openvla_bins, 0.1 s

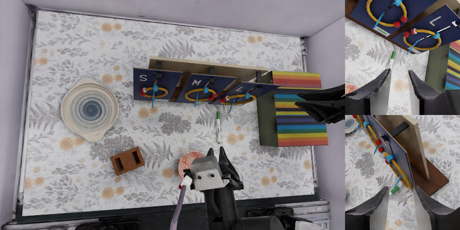R 367 -47 524, -86 -49 12, 49 -75 45, 29. L 103 87 443, -4 -85 53, 87 -29 -40, 21. Camera 702, 19 -12 -97

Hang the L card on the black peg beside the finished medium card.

128 128 128 128 128 128 83 128 128 128 128 128 128 60
